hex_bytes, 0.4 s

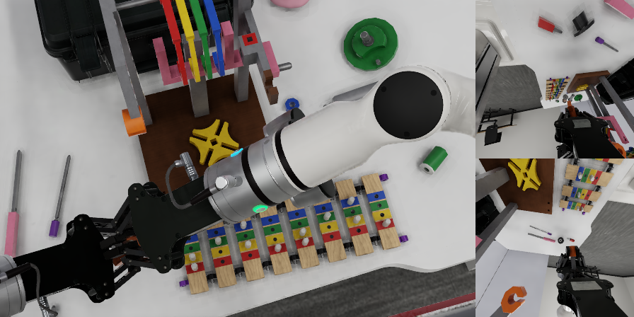R -122 635 134, -81 54 -24, 38 15 -91, 7. L -110 685 147, 76 51 39, -36 -16 92, 19. Camera 822, 0 94 34, 100 0 0

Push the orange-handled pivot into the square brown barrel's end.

7F67F67FC80D7F7808FFF800800800800800800727
